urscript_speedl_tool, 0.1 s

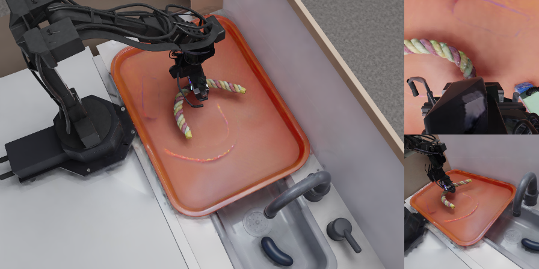R -12 782 437, 1 100 1, -37 0 93, 9. Camera 882, 0 92 38, 100 0 0

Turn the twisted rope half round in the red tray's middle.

speedl(in_tool([-0.001, -0.002, 0.023, 0.00, 0.00, 0.00]), a=5)
rq_move(255)
